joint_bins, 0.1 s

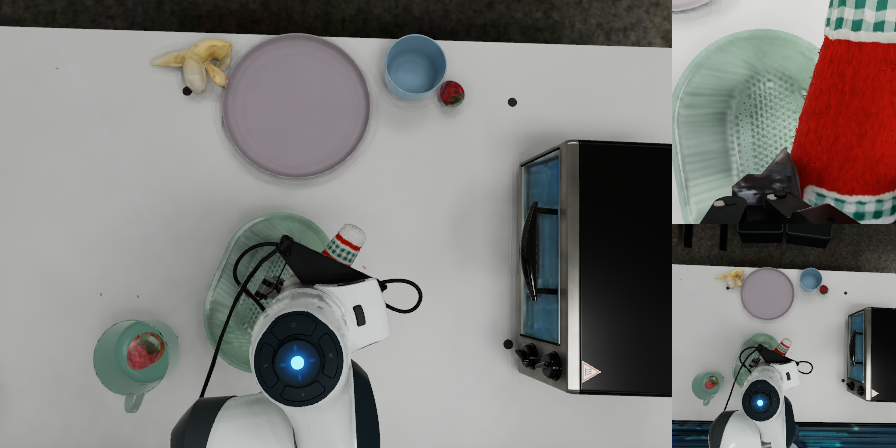R joints 12 -16 -3 -154 -1 141 39, 415 65 190, 8 0 -100, -50 -86 -4, 65. Camera 450 51 1013, 9 -3 -100, 2 -100 3

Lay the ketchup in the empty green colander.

132 140 134 129 124 139 132 76
